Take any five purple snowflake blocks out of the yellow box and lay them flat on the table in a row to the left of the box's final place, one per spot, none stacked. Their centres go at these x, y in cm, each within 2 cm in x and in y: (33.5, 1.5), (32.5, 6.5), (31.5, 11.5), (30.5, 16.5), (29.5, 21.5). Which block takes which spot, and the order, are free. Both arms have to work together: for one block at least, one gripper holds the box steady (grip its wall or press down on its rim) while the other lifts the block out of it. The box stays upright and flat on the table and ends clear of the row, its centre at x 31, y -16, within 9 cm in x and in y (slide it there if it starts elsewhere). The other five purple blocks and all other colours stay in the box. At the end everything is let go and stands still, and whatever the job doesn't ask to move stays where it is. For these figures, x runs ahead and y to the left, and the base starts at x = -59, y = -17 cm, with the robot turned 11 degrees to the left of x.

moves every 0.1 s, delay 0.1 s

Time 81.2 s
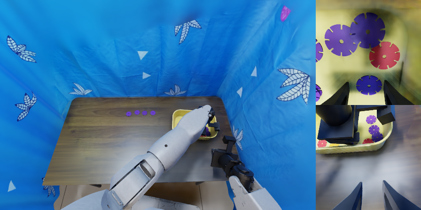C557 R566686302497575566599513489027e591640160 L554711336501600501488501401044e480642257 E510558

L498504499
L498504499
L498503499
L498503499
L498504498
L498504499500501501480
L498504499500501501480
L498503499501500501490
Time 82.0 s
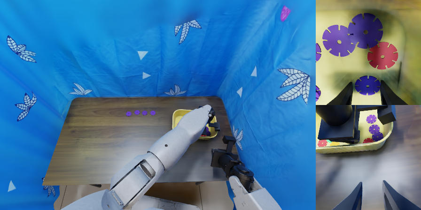C557 R566686302497575566599513489027e591640160 L554711335501600501487501401036e480642257 E510558

L497503497500500501495
L498503497500500500495
L498503497499500500495
L497498498500500501505
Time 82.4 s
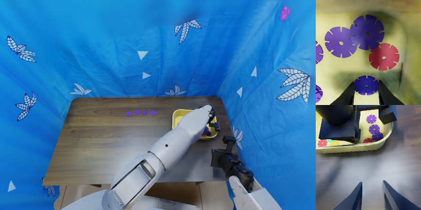C557 R566686302497575566599513489027e591640160 L555711336501600502487502401031e480642257 E510558

L497493498
L498479498
L499467500
L500461503
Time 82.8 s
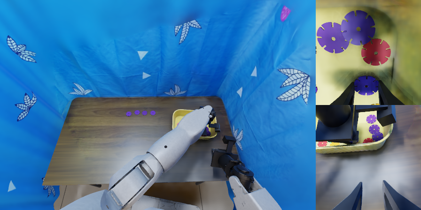C557 R566686302497575566599513489027e591640160 L553709333500600500487500401031e479643257 E510558

L500462505
L500472506
L500481505
L500489502
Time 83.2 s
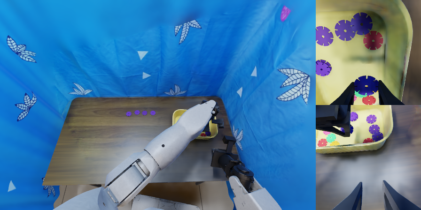C557 R566686302497575566599513489027e591640160 L554697334500600501487501401031e476642258 E510558

L500494501
L499496501
L500496501
L500496501
